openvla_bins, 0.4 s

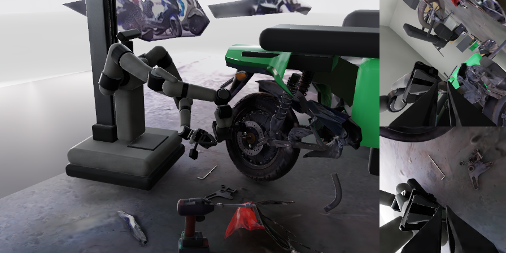R 137 63 1727, -7 54 84, 22 83 -52, 7. L 113 75 1745, 58 20 -79, 65 46 60, 15. Camera 956, 0 -94 -34

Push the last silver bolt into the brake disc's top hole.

128 128 128 128 127 129 87 128 128 128 128 128 128 30
